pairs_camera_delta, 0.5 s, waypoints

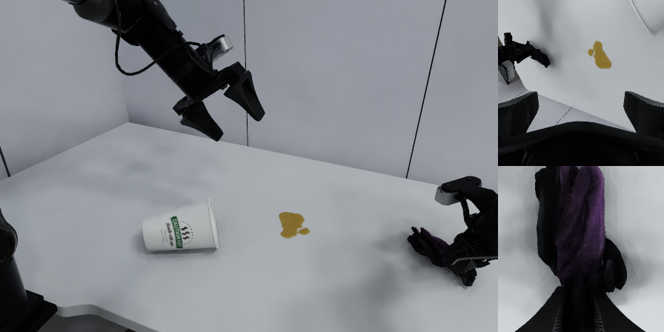R 340 157 664, -17 67 72, 90 -20 40, 18. L -21 -71 682, 64 68 35, -65 25 71, 100. Camera 488, 0 -87 -50

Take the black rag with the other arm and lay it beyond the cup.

R: position x=-58 y=-102 z=-58 rotation rx=+3.7 ry=-12.5 rz=-3.3 grip=-18 | L: position x=+9 y=+10 z=-50 rotation rx=+19.0 ry=+29.4 rz=+14.6
